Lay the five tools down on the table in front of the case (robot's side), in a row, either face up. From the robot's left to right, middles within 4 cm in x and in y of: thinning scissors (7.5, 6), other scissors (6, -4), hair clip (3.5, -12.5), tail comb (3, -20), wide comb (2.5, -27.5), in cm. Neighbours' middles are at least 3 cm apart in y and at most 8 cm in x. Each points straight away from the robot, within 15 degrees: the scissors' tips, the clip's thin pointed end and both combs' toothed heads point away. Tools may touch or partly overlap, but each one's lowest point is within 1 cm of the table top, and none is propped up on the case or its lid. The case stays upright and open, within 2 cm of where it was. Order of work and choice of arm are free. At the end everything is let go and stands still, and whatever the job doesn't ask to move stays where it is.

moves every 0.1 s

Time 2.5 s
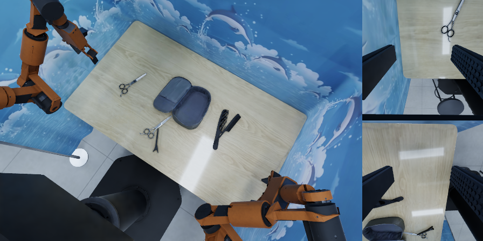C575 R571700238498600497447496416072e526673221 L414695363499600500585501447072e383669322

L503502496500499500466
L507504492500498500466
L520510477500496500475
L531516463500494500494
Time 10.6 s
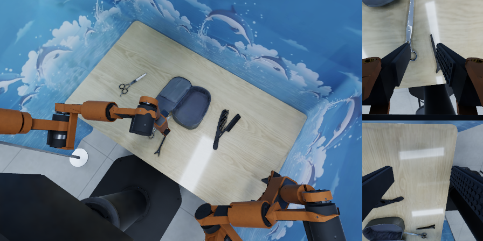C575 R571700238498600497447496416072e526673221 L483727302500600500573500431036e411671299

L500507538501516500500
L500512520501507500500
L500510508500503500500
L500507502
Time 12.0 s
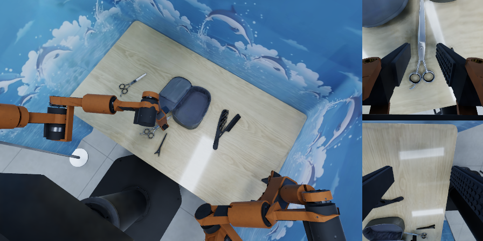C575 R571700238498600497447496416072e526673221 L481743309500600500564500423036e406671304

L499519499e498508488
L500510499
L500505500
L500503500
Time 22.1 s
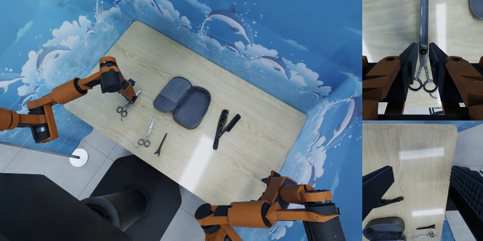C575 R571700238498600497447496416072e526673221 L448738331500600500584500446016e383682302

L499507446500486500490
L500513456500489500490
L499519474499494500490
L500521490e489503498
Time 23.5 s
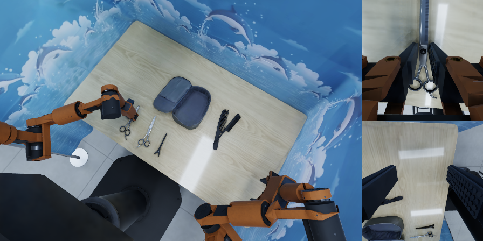C575 R571701240498600496449496414056e525673221 L448747316500600500591500458020e380688290

R497511531500482499485 L500500500500500500512
R495518549500472498500 L500500500500500500505
R493521558501467498500
R493522563501464498500e504497504 Le497499507
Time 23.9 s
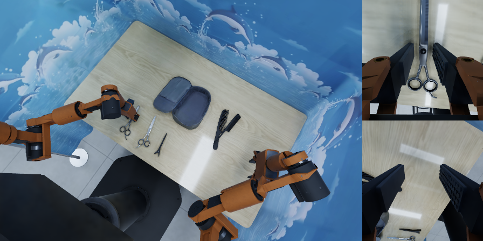C575 R568709261502600497491497400048e521672224 L448748316500600500591500459027e380688290

R494523565501464499500e512496505 L500494500e498498509
R495524563501464499500 L500489500
R494522564502464498500 L501468500500500500511
R494522565502464498500 L500449500500500500511
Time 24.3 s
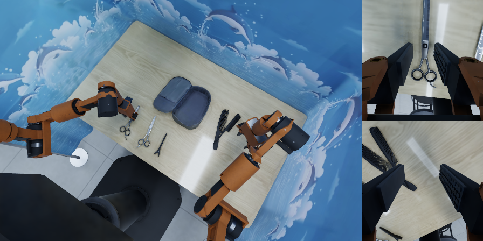C575 R566720289505600501546498411048e526668228 L447738316499600500591501459032e382686293

R494522559502468499500 L501445500500500500508
R495522554502470500500e520479518 L501445500
R497520535501481500500e516486511 L502463500e514490515
R500517517501492499500 L502482500e504493513
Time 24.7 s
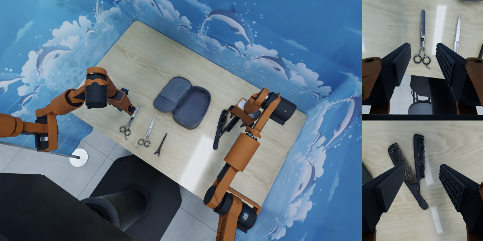C575 R564728309504600505575500434048e531661235 L448719316500600500591500459036e390682297

R500512507500497500500 L500493501
R500506501
R500502500
hold
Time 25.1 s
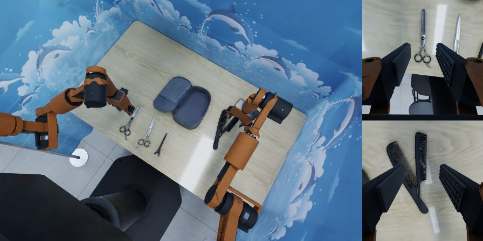C575 R563732309504600504576500435048e532660235 L448718316500600500591500459036e390682298

hold
hold
R502504502500499499491
R504507505501499499491
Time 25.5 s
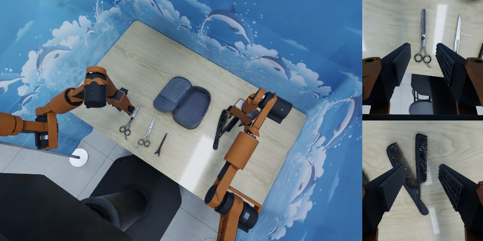C575 R564732309504600505576500435046e532660235 L448718316500600500591500459036e390682298

R507518510501500500494
R510529514501500499500
R508529510
R504527504
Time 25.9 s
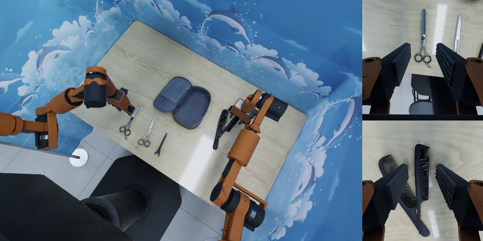C575 R567744314506600506577499436038e536657237 L448718316500600500591500459036e390682298

R502518502
R500510501
R500505500
R500503500
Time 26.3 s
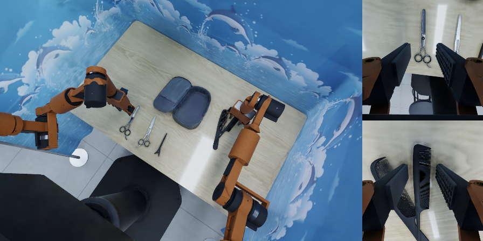C575 R567748314506600506577499436038e537656237 L448718316500600500591500459036e390682298

hold
hold
hold
hold
